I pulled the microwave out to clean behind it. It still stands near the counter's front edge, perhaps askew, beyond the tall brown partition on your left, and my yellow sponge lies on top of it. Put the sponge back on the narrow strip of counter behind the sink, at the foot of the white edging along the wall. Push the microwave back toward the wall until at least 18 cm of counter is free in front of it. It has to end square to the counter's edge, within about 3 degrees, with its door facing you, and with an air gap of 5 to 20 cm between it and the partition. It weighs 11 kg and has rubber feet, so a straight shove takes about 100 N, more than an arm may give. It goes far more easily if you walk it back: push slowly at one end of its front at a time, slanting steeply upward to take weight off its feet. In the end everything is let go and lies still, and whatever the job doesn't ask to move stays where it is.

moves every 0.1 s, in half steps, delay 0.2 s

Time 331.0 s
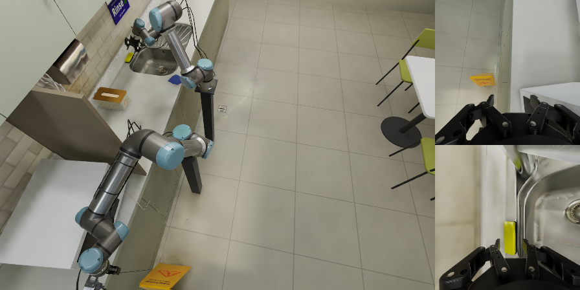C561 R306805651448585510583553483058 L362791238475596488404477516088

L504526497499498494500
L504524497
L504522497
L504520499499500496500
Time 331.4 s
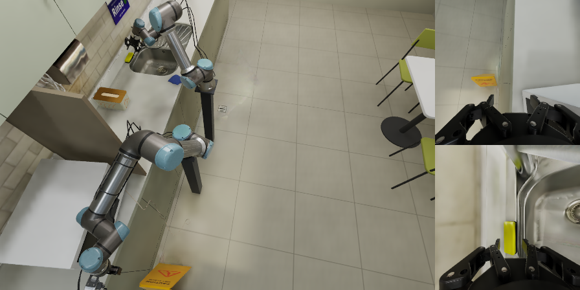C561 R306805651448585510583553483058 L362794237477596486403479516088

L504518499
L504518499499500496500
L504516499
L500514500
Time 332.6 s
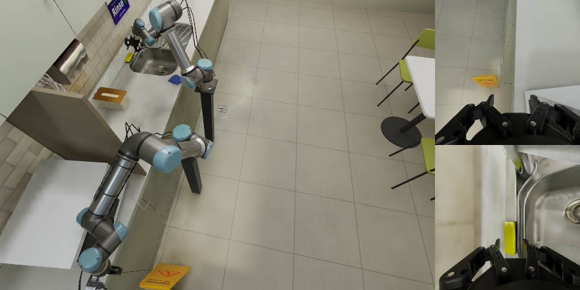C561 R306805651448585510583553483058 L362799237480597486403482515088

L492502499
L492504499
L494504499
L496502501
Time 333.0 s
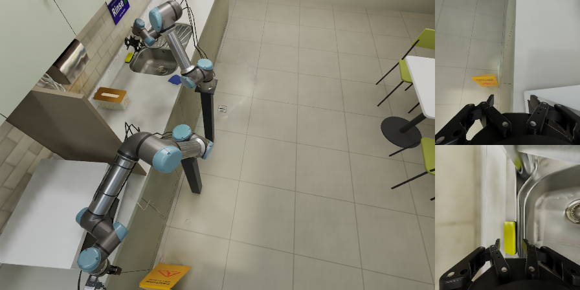C561 R306805651448585510583553483058 L361799237480597486403482515088

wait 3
L498498500
L494494501498500498500
L492494501
L492494501
L492494501
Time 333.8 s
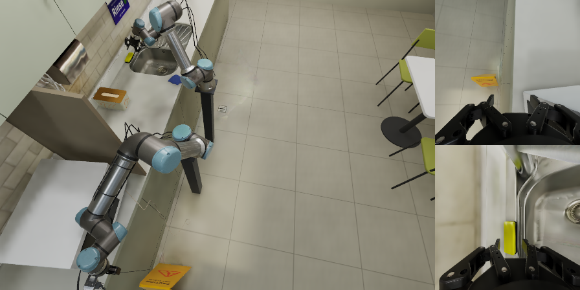C561 R306805651448585510583553483058 L360799237480597486403483515088

L494494501
L496494501
L496494501
L496494499
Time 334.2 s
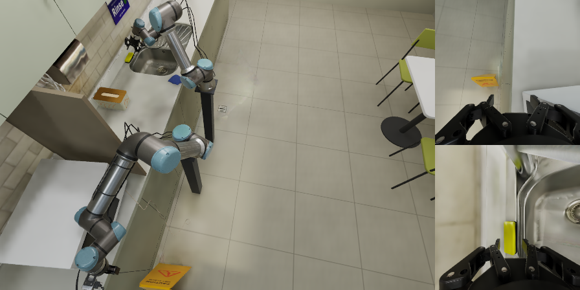C561 R306805651448585510583553483058 L359799237481597485403483516088

L496494499
L496494499
L496496501
L496498501
L494498501
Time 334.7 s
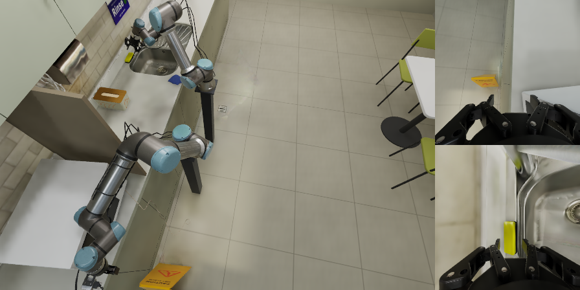C561 R306805651448585510583553483058 L358799237481597485403483515088

L494498501
L494496501
L494496501
L492496501
L492496501
L492496501
L492496501
L490494502
L490494502
L490494502
L490494502
L488494502
L488494502
L488492502
L488492502
L486492503
L486492503
L486492503
L484490503
L484490503
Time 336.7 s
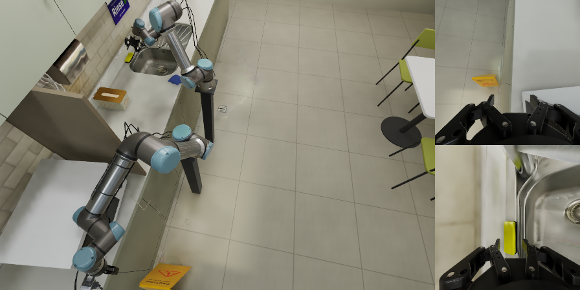C561 R306805651448585510583553483058 L358798237482597485402484515087

L484490503
L484490503
L482490503
L482490503
L482490503
L482490503
L482490503
L480490504
L480490504
L480490504
L480490504
L480490504
L480492504
L480492504
L480492504
L480492504
L480492504
L480492504
L480492504
L480492504
L480494504
L480494504
L480492504
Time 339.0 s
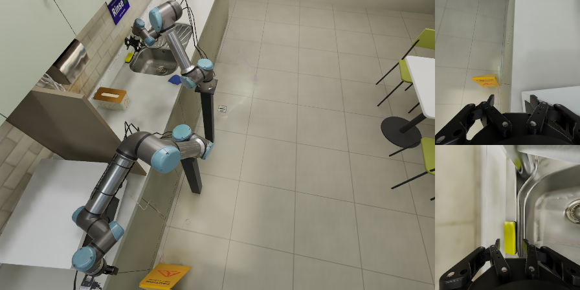C561 R306805651448585510583553483058 L358797237482597485402484515087

L480492504
L480490504
L480490504
L480488504
L480486504
L480486504
L480486504
L480484504
L480486504
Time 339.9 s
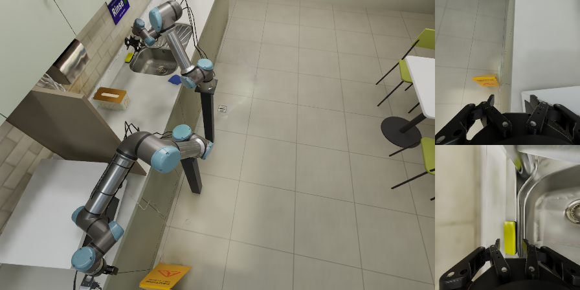C561 R306805651448585510583553483058 L358796237482597485402484515087

L500500500500500500500
hold
L500510500
L500510500
L504510501
L509510502501502504500
L509498502
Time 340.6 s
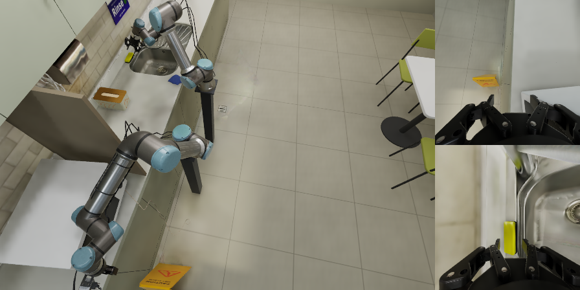C561 R306805651448585510583553483058 L358795237482597485402484515087

L509486504
L509472502
L506462501
L506456501
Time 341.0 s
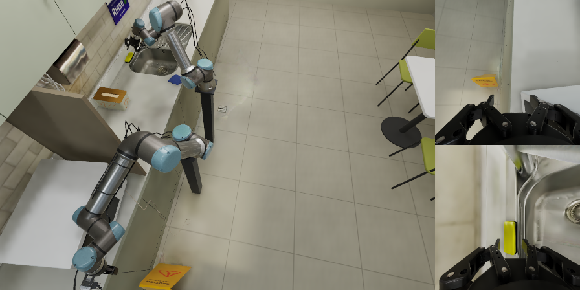C561 R306805651448585510583553483058 L359795237481597485403483516088

L504454499
L504452499
L504452499
L504452499
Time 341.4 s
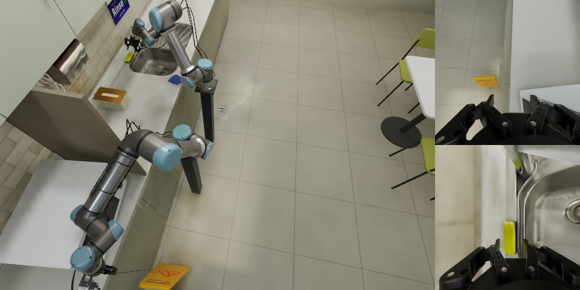C561 R306805651448585510583553483058 L359790237480597485403483516088

L504452499
L504452499
L504452499
L504464499
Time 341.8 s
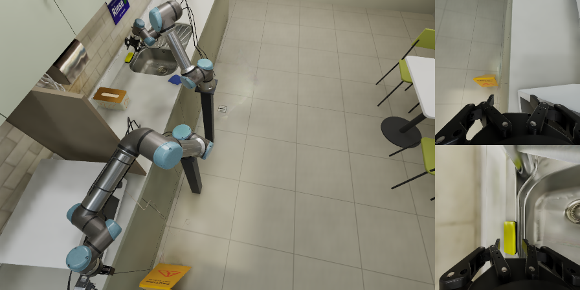C561 R306805651448585510583553483058 L359784237480597485403483516088

L504476499
L504486499
L504494499
L504498499
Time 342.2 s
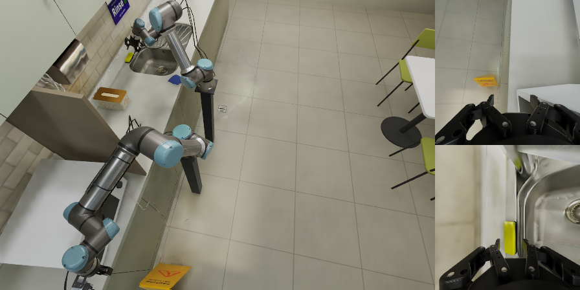C561 R306805651448585510583553483058 L359780237480597485403483516088

L504502499
L504502499
hold
hold
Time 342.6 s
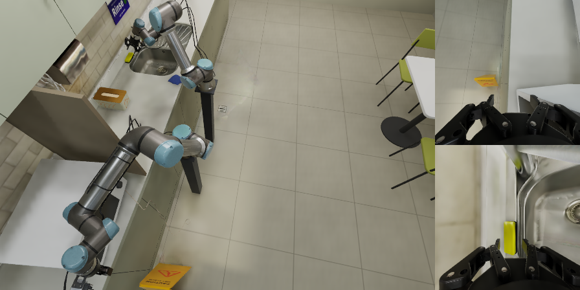C561 R306805651448585510583553483058 L359779237480597485403483516088

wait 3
L496498503
L494494503
L492492503
L490494502
L492494501
L492494499
L494496499
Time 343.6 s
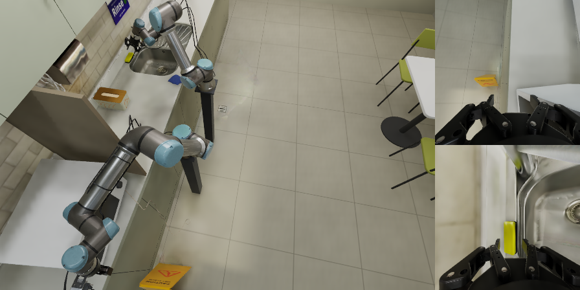C561 R306805651448585510583553483058 L359779237480597485403483516088

L494498501
L494498501
L494500501
L494500499
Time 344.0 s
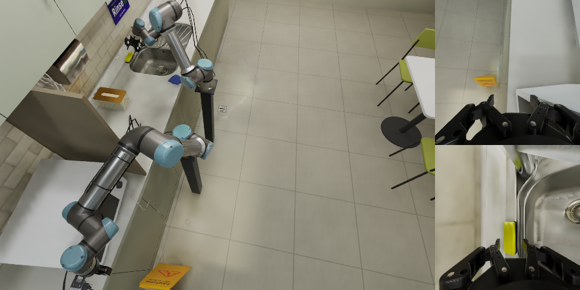C561 R306805651448585510583553483058 L358778237480597485403482516088

L494500499
L494500499
L492500499
L492500501
L492500501
L492500501
L492500501
L490500502
L490500502
L490500502
L490498502
L490498502
L488498502
L488498502
L488498502
L488498502
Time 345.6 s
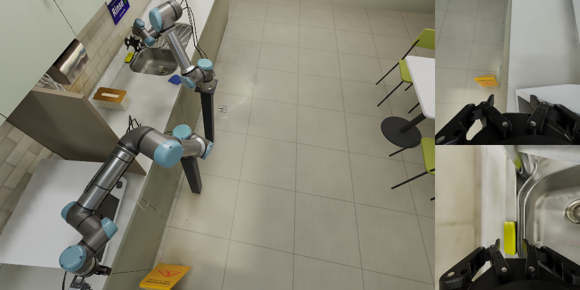C561 R306805651448585510583553483058 L358778237481597485403483515087

L486498501
L486498501
L486496501
L486496503
L484496503
L484496503
L484496503
L484496503
L484496503
L482496503
L482496503
L482494503
L482494501
L480494502
L480494502
L480494502
L480494502
L480494504
L480494504
L480494504
L480494504
L480496504
L480496504
L480496504
L480494504
L480494504
L480494504
L480496504
L480494504
L480494504
L480494504
L480494502
L480494502
L478494502
L478492502
L478492502
L478492502
L478492502
L478492502
L478492502
L478490502
L476492502
L476492502
L476492502
L476492502
L476492502
L476492502
L476492502
L476492504
L476492504
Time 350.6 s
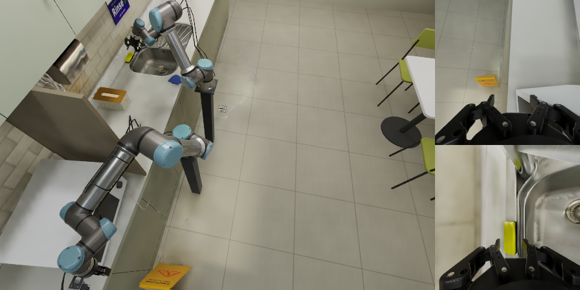C561 R306805651448585510583553483058 L358777237481597485402484515087

L476492504
L476492504
L476492504
L476492504
L476492504
L476492504
L476492504
L476494504
L476494504
L476494504
L476494504
L476494504
